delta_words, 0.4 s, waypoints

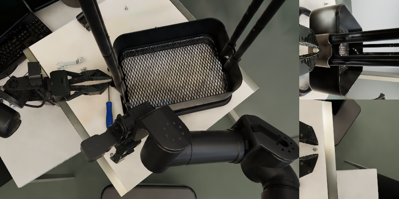R -120 770 58, -37 90 -24, -55 0 83, 20. L -127 704 272, 96 21 21, 21 1 -98, 12. Camera 806, 0 96 29, 100 0 0

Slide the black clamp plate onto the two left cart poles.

R up 1 away 1 tipaway 0 close 1 L right 4 away 1 close 12
